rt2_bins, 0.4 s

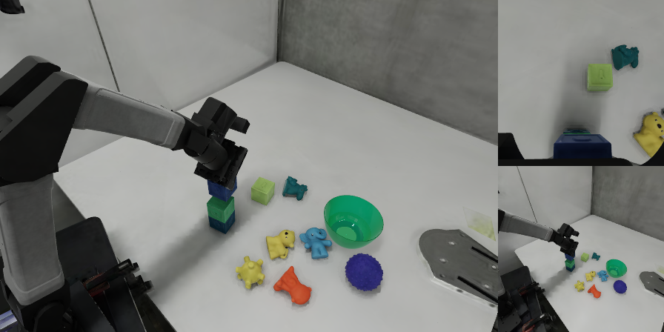R 427 43 166, 55 14 -82, 24 -97 0, 47. Camera 93 -361 718, 53 50 -69, 68 -73 0

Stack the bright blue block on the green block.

0 128 128 128 128 128 128 250
